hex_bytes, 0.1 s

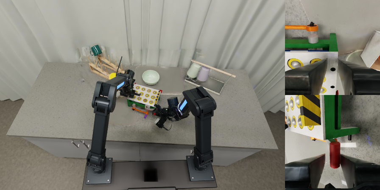R 80 966 509, -67 67 32, 63 74 -23, 27. L -94 937 619, 5 98 17, -95 -1 32, 18. Camera 1059, 0 83 56, 100 0 0

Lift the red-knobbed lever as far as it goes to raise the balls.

8097D07F97787FD7FFB3D800800800800800800CC4
